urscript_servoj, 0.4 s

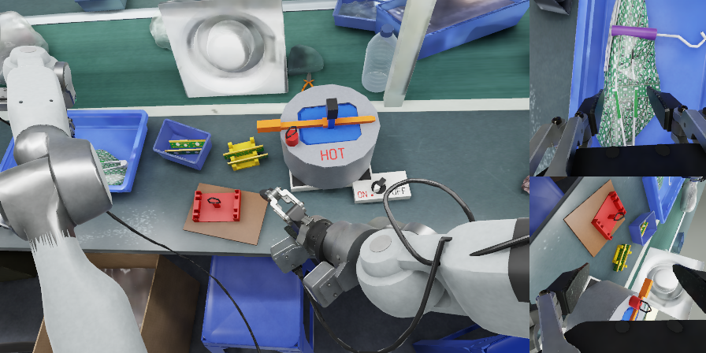R joints -96 -71 77 132 58 -21 7, 388 116 209, 53 59 -62, 42 45 79, 94. L joints 132 65 -6 -34 101 18 -66, 559 660 94, -7 30 -95, 98 18 -1, 49. Camera 141 34 850, 44 15 -89, 8 -99 -12
servoj([-1.6773, -1.2356, 1.3462, 2.3122, 1.0067, -0.3658, 0.1186]) # right
rq_move(17) # right
servoj([2.3016, 1.1337, -0.0963, -0.5927, 1.7624, 0.3177, -1.1471]) # left
rq_move(131) # left

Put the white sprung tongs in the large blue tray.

rq_move(14) # right
servoj([2.2789, 1.1375, -0.0886, -0.5967, 1.7651, 0.3229, -1.1545]) # left
rq_move(129) # left
